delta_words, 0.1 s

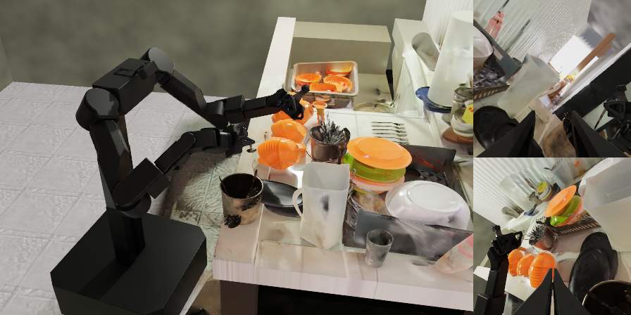R 51 878 1376, 86 30 40, 12 65 -75, 1. L 241 914 1638, 24 -7 -97, -72 -69 -12, 40. Camera 1189, 0 56 83, 100 0 0

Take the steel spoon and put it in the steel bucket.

R right 7 down 2 near 2 tipaway 9 cw 2 tipleft 1 close 1 L left 37 up 10 near 22 tipnear 3 ccw 1 tipleft 8 open 1
